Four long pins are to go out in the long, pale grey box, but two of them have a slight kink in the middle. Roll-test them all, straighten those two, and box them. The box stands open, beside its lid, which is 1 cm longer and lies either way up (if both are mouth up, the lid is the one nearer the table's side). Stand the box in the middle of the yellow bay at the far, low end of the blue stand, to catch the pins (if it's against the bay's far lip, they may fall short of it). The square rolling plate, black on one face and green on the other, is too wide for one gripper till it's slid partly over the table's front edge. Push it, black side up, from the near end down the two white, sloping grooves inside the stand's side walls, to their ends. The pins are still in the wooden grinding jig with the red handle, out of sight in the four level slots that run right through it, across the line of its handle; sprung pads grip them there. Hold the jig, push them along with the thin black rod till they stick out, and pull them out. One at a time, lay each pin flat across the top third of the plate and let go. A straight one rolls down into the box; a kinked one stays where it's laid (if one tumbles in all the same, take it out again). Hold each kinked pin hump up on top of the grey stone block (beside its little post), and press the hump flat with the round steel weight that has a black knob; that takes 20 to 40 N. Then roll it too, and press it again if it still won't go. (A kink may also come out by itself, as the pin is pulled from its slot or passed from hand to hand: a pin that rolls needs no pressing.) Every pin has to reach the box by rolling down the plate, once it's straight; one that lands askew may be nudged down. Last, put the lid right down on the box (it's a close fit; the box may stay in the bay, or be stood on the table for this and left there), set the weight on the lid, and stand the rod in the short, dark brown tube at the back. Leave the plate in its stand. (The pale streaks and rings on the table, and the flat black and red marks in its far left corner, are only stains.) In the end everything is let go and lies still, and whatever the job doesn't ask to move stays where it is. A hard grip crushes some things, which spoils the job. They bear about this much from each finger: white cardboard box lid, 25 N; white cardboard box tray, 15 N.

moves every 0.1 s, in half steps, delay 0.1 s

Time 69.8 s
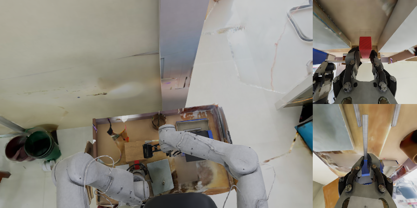C568 R514805301501600499484501599009e579711271 L477811280494588547401501486026e435692261

R576444497496502500492
R596470496494500500492
R610488493492502500492
R610494493492504500492
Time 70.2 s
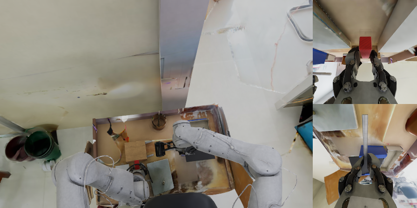C568 R531795301501600496485505599009e595705269 L477811280494588547401501486026e435692261

R609494491492502500492
R609494491492502498492
R606498493492504498492
R602500495494504500492
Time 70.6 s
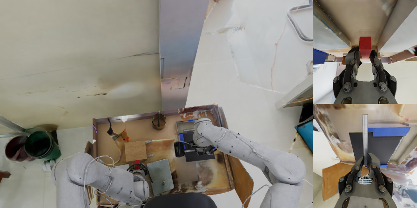C568 R553795298502599489486511598009e610702262 L477811280494588547401501486026e435692261

R570512497
R540522500498502500492
R514516499
R506506500
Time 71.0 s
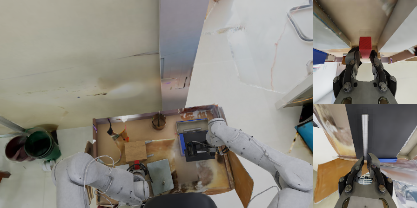C568 R566798298501599486488514598009e616702257 L477811280494588547401501486026e435692261

hold
hold
R494510498500498498492
R490520496502496494492
R490520494
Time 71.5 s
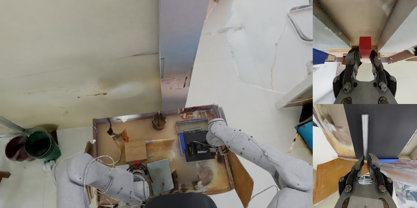C568 R566799298503599487488513598009e616703258 L477811280494588547401501486026e435692261

R496514494
R498508498
hold
R498486502500500500516
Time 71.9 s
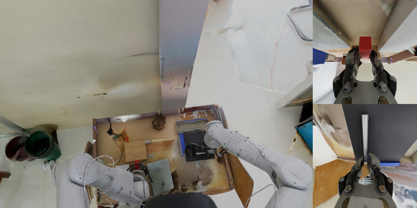C568 R565802297504599487487513598009e615704258 L477811280494588547401501486026e435692261

R498472504500500500516
R498458510500500500512
R498454510
R498470508
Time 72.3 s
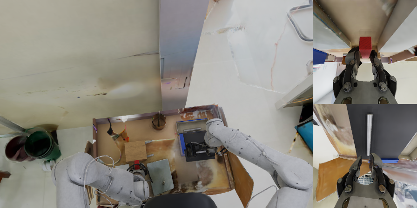C568 R565797297505599486487515598023e615702258 L477811280494588547401501486026e435692261

R500488506
R500496502
Re500490502
hold
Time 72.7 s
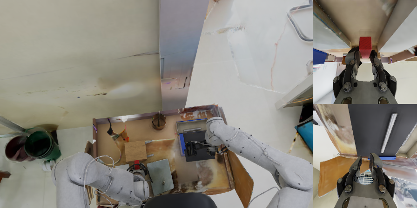C568 R565794298504599486487514598023e616700258 L477811280494588547401501486026e435692261

hold
hold
hold
hold
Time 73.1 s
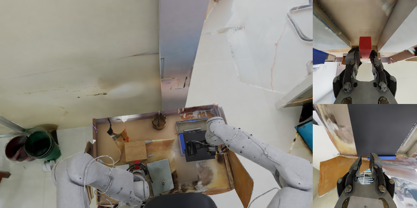C568 R565794298505599487487514598023e615700259 L477811280494588547401501486026e435692261

hold
hold
hold
R460498506502498502500
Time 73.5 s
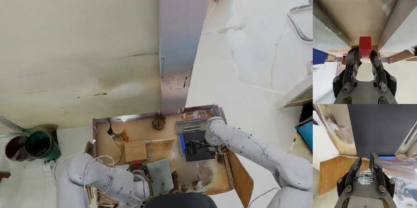C568 R565794298504599487487514598023e614699259 L477811280494588547401501486026e435692261

R419494514504494502500
R397496521506490502500
R399500527508492502500
R399502529506492502500
